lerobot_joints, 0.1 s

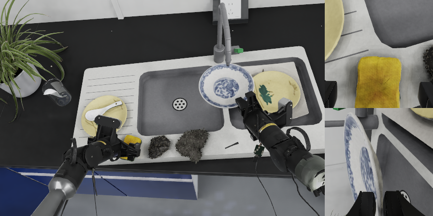R joints 25 96 -48 1 -18 91, 417 -98 151, 83 39 -40, -36 -18 -92, 5. L joints -2 77 -41 -17 29 25, 312 253 108, 52 -16 -84, -25 -97 3, 69. Camera 19 -8 855, 48 17 -86, 7 -98 -16
{"right_j1.pos": 25.3, "right_j2.pos": 95.8, "right_j3.pos": -47.9, "right_j4.pos": 0.6, "right_j5.pos": -18.1, "right_j6.pos": 91.0, "right_grip.pos": 5, "left_j1.pos": -2.0, "left_j2.pos": 77.0, "left_j3.pos": -41.3, "left_j4.pos": -17.4, "left_j5.pos": 29.1, "left_j6.pos": 24.7, "left_grip.pos": 70}

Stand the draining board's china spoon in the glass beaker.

{"right_j1.pos": 24.8, "right_j2.pos": 95.3, "right_j3.pos": -48.4, "right_j4.pos": 0.0, "right_j5.pos": -17.2, "right_j6.pos": 91.5, "right_grip.pos": 0, "left_j1.pos": 2.6, "left_j2.pos": 78.7, "left_j3.pos": -52.3, "left_j4.pos": -12.5, "left_j5.pos": 41.2, "left_j6.pos": 6.2, "left_grip.pos": 71}
